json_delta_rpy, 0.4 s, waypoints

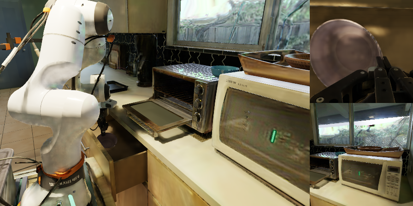R 208 457 132, -1 -1 -100, -13 99 -1, 4. Camera 20 -596 685, 42 84 -34, 90 -44 0

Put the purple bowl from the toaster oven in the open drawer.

{"arm": {"position": {"x": 4.3, "y": 1.3, "z": -30.2}, "rotation": {"roll": 0.3, "pitch": -1.2, "yaw": -0.1}, "grip": 0.00}}
